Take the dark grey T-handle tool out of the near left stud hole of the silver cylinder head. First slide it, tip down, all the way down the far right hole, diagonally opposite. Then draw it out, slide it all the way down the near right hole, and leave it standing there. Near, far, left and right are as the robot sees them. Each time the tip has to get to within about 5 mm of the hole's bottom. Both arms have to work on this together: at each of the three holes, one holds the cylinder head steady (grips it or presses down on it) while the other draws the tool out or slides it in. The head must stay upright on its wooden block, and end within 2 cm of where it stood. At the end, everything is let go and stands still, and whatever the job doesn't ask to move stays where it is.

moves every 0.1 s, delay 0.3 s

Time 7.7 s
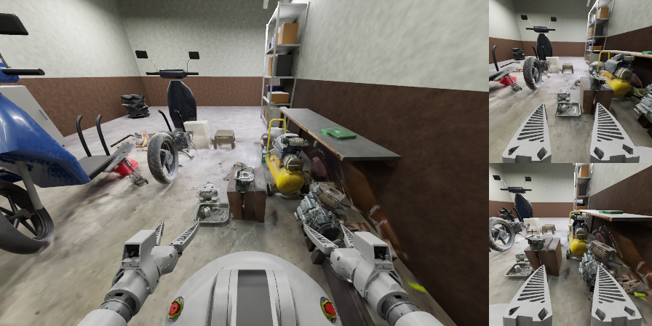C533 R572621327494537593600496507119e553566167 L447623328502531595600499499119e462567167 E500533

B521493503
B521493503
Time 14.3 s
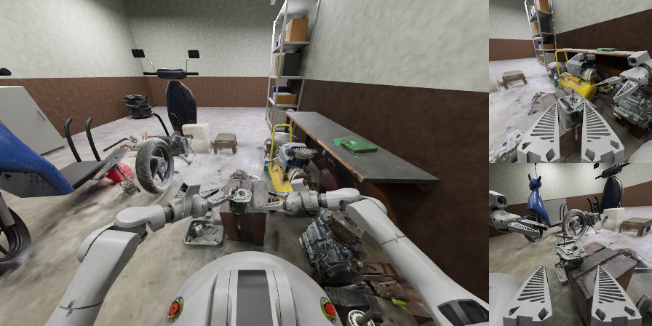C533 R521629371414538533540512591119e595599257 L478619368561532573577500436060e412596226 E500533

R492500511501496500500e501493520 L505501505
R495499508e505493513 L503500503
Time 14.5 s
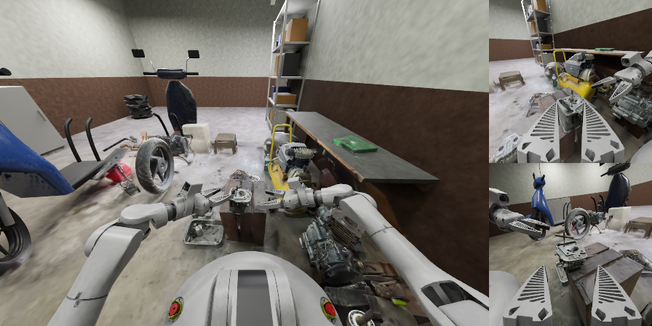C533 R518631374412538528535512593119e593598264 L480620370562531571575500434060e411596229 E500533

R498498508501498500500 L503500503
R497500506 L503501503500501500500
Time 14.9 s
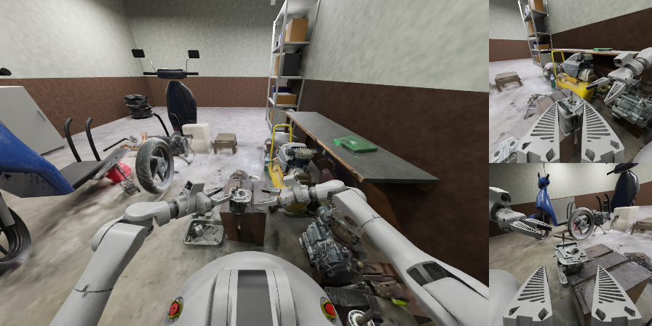C533 R516632377411538525532512594119e593596269 L481620371564531571574500433060e411597231 E500533

R495501504e503494510 L502501502
R495500505500498500500e505493510 L502500503
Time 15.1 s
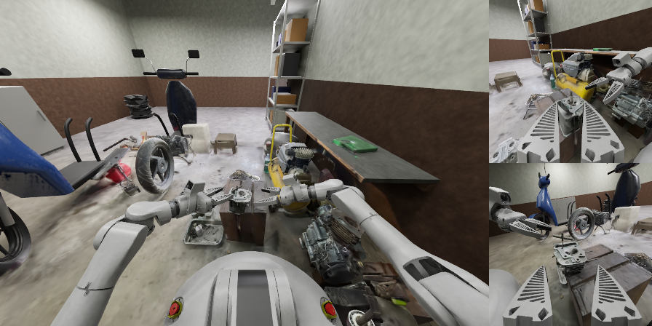C533 R515632378410537524530512595119e592596271 L482621371564531570574500433060e411597232 E500533

R499499506 L503500502
R500497505 L502500501
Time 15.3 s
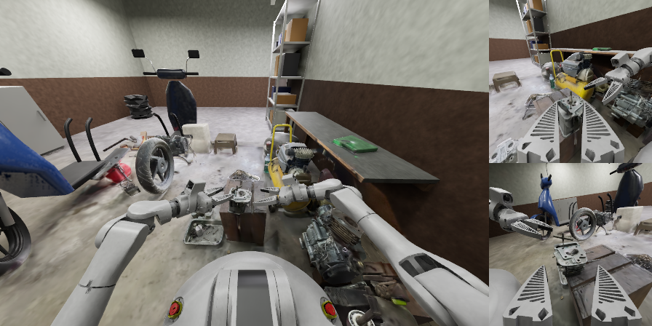C533 R513632377410537522529512595119e593595272 L481621372564532570573500432060e411597232 E500533

R499497501
R499498500
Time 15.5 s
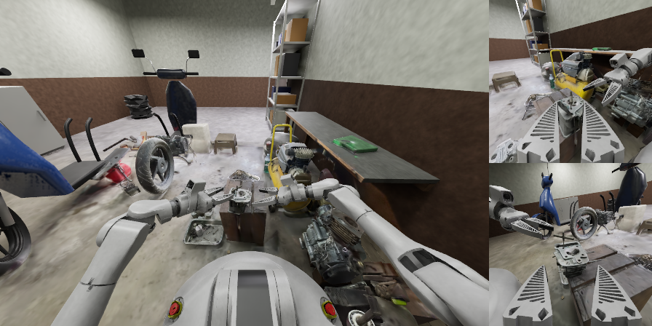C533 R514633379410537522528512595119e593594274 L482621372565532569573500432060e411597233 E500533

R499498500
hold
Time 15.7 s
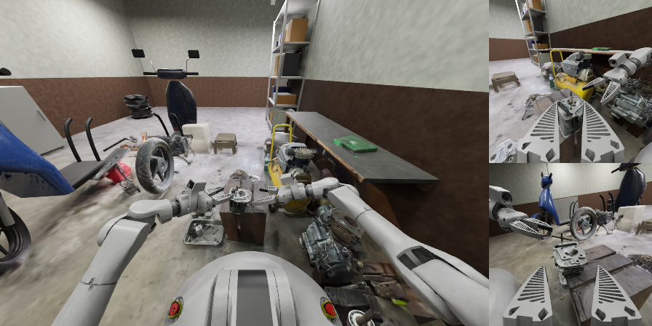C533 R514632379410537522528512595119e593594274 L482621372565532569573500432060e411597233 E500533

hold
hold
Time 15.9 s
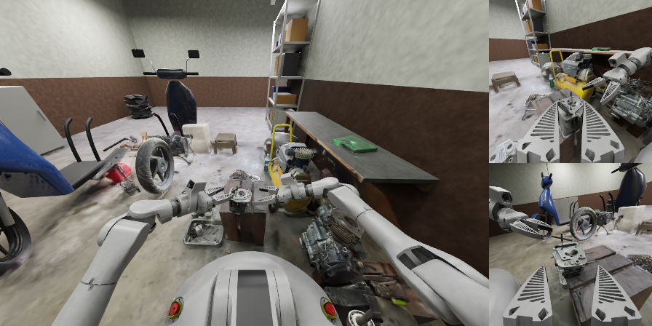C533 R514632379410537522528512595119e593594274 L482621372565531569573500432060e411597233 E500533

hold
R493503502 L505502505500501500493
R485506504 L509505510500501500493
R481508507 L509506514501500501487
R482509508 L508506515501500501490
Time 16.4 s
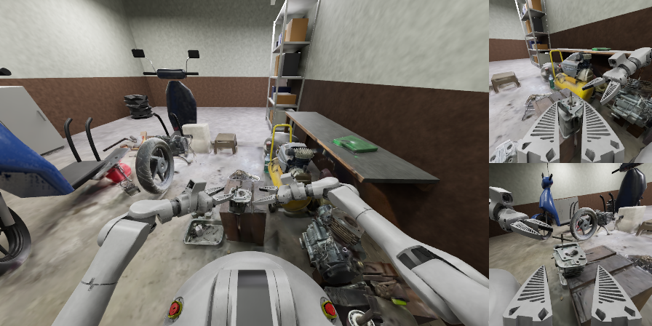C533 R512632379409537521528513595119e592594275 L483622373565531569572500431056e411597234 E500533

R483508508 L509505513500500500492
R485507507 L508504513
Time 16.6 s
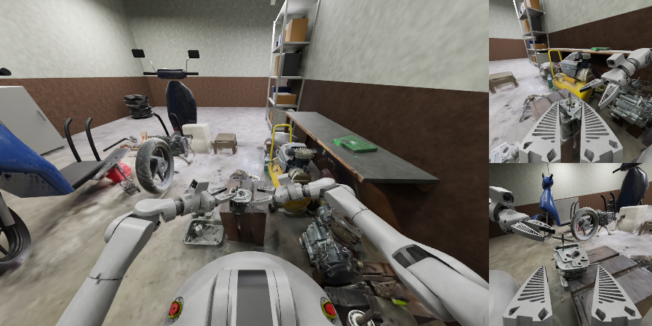C533 R507634380409536521527513595119e590595276 L486624376566532568572501431044e411597237 E500533

R492505505 L504503508
R494504505e499497505 L503503507500499500495
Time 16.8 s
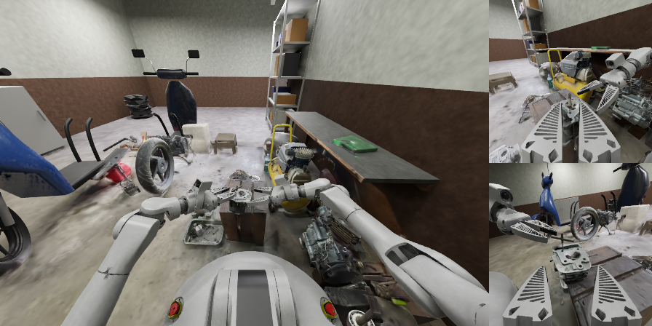C533 R504636381409536521527513595119e587595277 L488625378566532568572501430040e412598240 E500533

R494505505e500497505 L505503507500499500495
R496502506 L505502507
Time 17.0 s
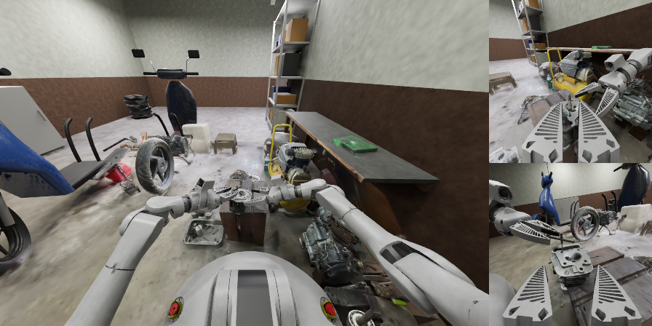C533 R502636381409536521527513595119e586595278 L489625379566532568572500430039e413598241 E500533

R497502505 L502502506
R498501503 L502502505
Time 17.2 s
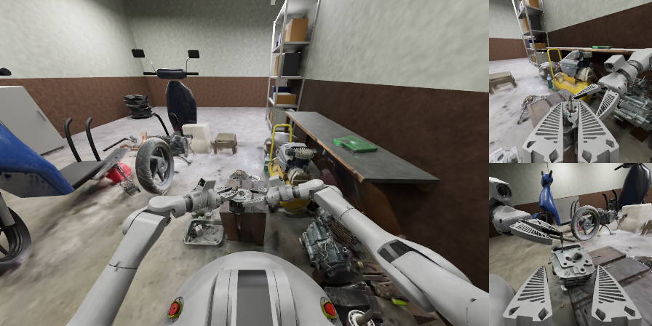C533 R501638382409537521527513595119e586595278 L490626380566532568572500431034e413598242 E500533

L502501505
L503501505
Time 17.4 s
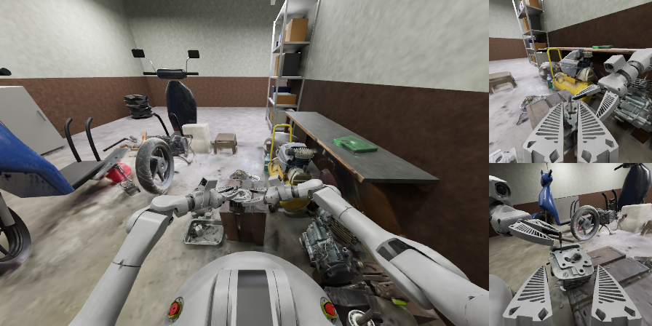C533 R500638383409537521527513595119e586595279 L491626381566532568572500431034e414599243 E500533

L503502505
L502502504
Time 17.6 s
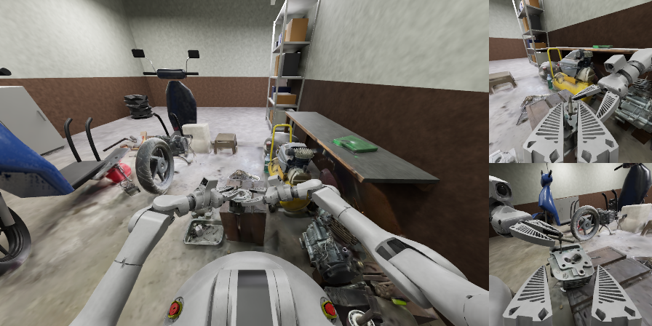C533 R500638383409537521527513595119e586595279 L492627382566532568572500431034e414599244 E500533

L501501503
R500501500501499500493 L500500502
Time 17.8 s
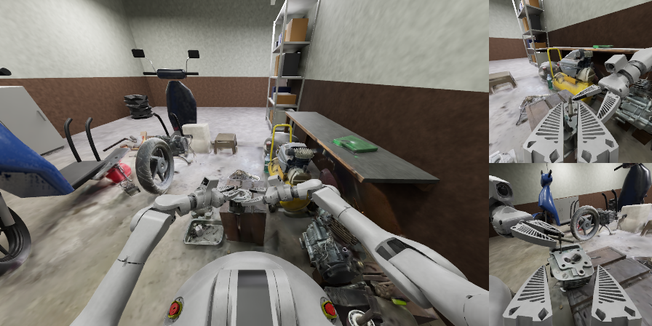C533 R500638383409537521528513595119e586595279 L492627383566532569572500431034e415599245 E500533

R500500500501499500493
R500501499500500500486
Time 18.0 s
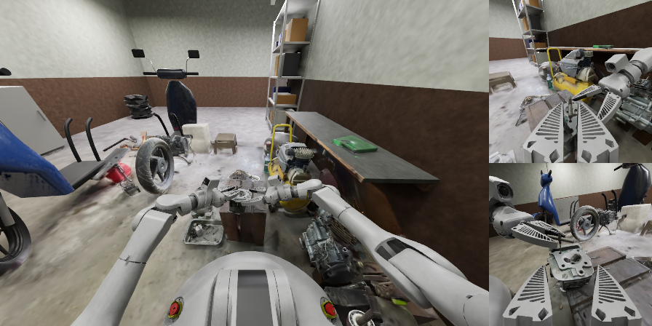C533 R500638383409537522528512595119e586595279 L493628383566532569572500431034e415599245 E500533

R500501499500500500486
R501501499499500500486
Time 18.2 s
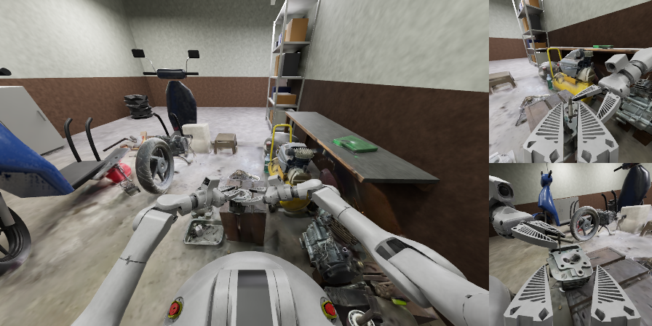C533 R500638383409536522527512595109e585594279 L493628383566532569572500431034e415599245 E500533

R501501499499500500486
R500501499500500500493
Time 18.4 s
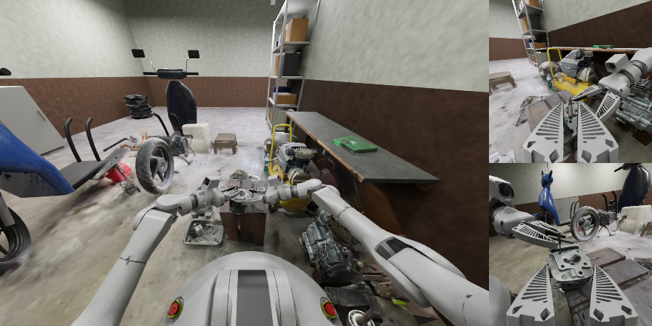C533 R500638383409536522527511595104e585594279 L493628383565532569572500431034e415599245 E500533

R500501499500500500493
R501501499500500500493 L500500500500500500493
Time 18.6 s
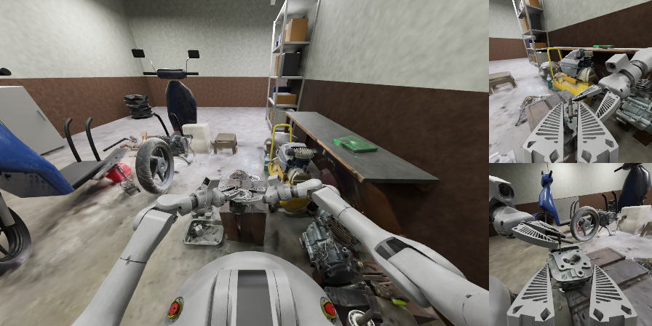C533 R500638383409536522527512595104e585594279 L493628384565532569572500431034e415599245 E500533

L500500500500500500493
L500500500500500500486
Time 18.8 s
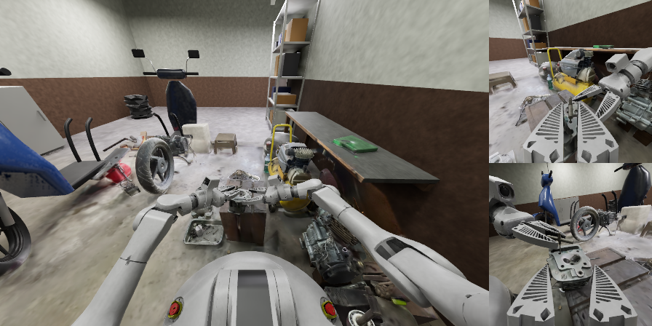C533 R500638383409536522527512595104e585594279 L493628384565532569572500431032e415599245 E500533

L500500500500500500486
L500500500500500500489
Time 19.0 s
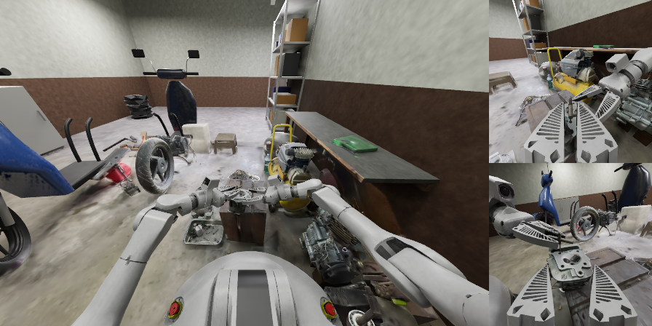C533 R500638383409536522527512595104e585594279 L493628384565532569572500431026e415599245 E500533

L500500500500500500492
L500500500500500500495
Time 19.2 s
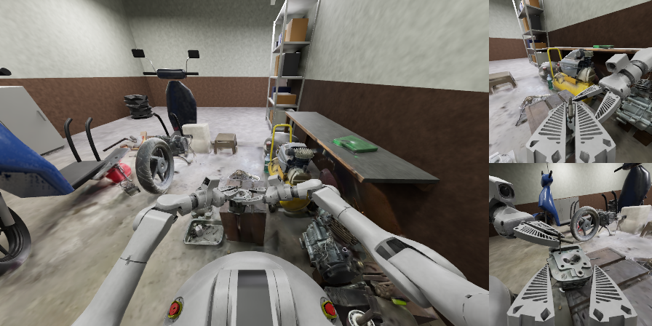C533 R500638383409536522527512595104e585595279 L493628384565532569572500431013e415599245 E500533

L500500500500500500493
hold
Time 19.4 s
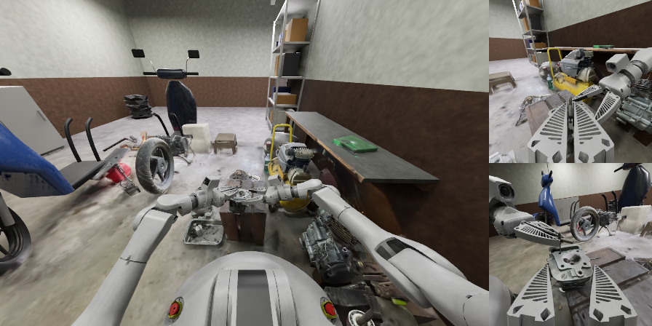C533 R500638383409536522527511595104e586595279 L493628384565532569572500431012e415599245 E500533

hold
hold
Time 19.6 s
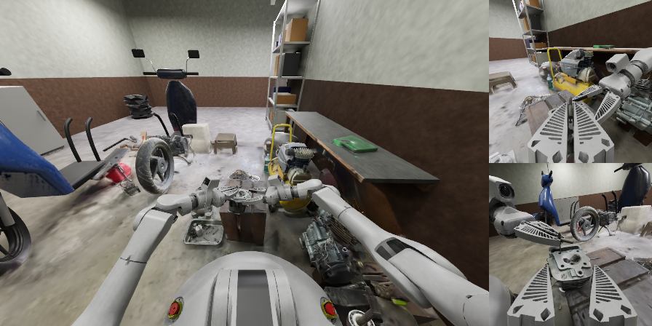C533 R500638383409536522527511595103e586595279 L493628384565532569572500431012e415599245 E500533

hold
hold
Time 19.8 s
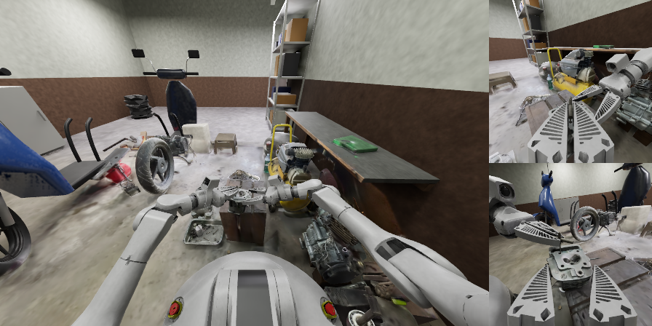C533 R500638383409536522527511596103e586595279 L493627384565532569572501431012e415599246 E500533

hold
L500496500
L500493501
L501485501501501499490
L501480501
L503474501501501499490
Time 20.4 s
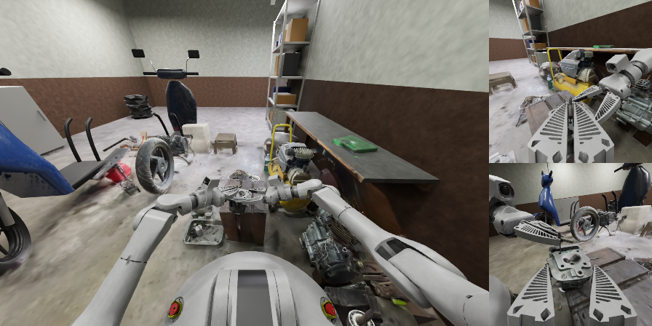C533 R500638383409536522527511596103e586595279 L493626384565531569572501431012e415599246 E500533

L503470501502501499490
L504467502
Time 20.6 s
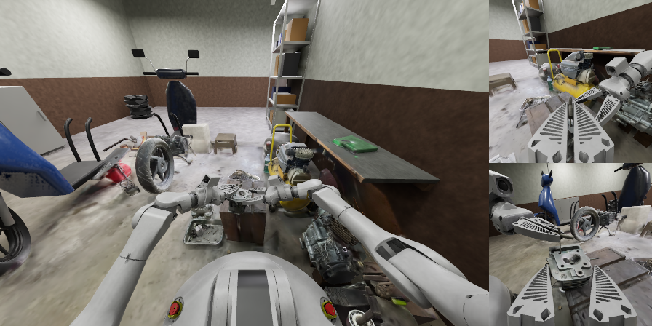C533 R500638383409536522527511596103e586595279 L493623384566530569572501431012e415599247 E500533

L504467502
L504467503
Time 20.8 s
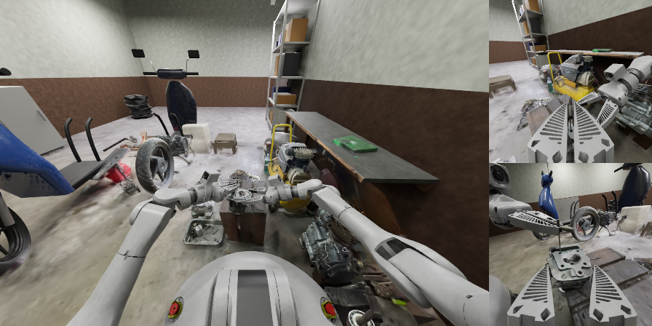C533 R500638383409536522527511596103e586595279 L493617385566529569572502430012e415599248 E500533

L504468503499501500490
L505473504
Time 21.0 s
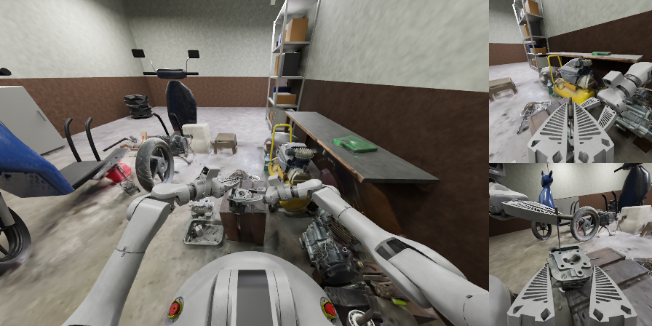C533 R500638383409536522527511596103e586595279 L494609386566529569572502430012e414598252 E500533

L506478505
L513486508
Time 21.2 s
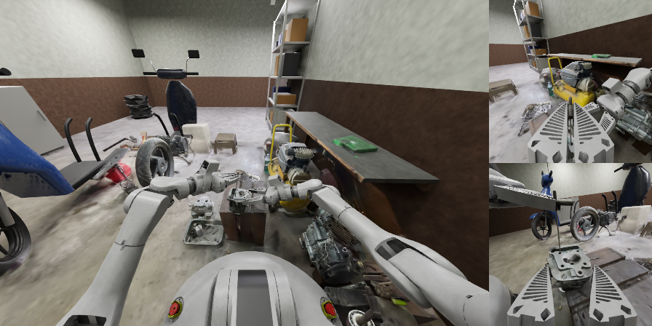C533 R500638383409536522527511596103e586595279 L495604386566529569572502430012e414598255 E500533

L520490512
L524496518
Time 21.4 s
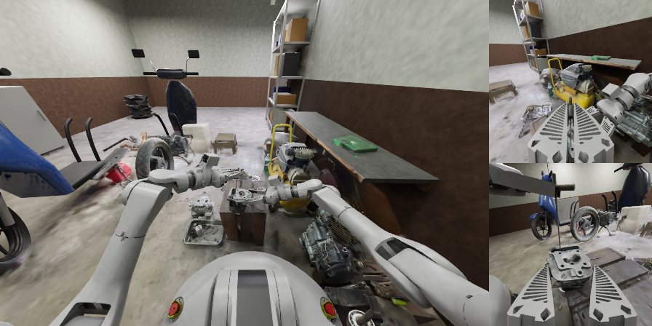C533 R500638383409536522527511596103e586595279 L496599388566529569571502430012e415597260 E500533

L523500520
L515500513
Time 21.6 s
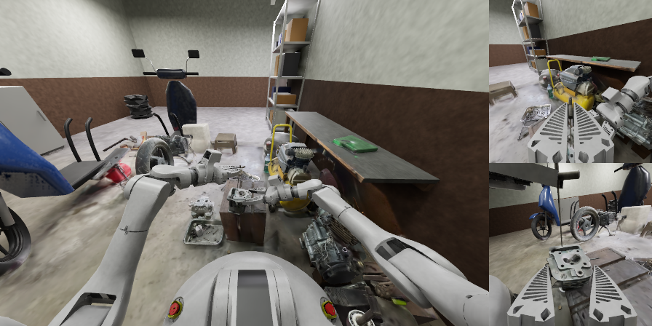C533 R500638383409536522527511596103e586595279 L500598390567529568571502430012e416596264 E500533

L512502510
L512506510
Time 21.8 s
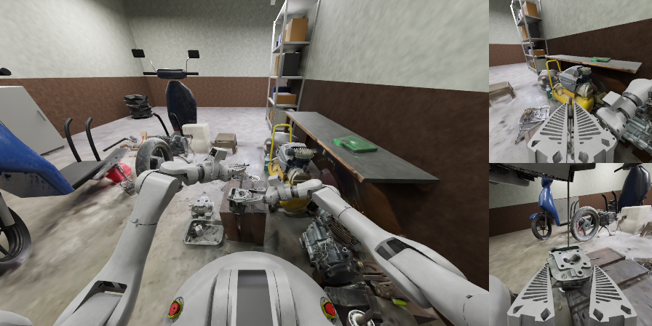C533 R500638383409536522527511596103e586595279 L505598394567530568571501430012e418596268 E500533

L512506509
L507502506
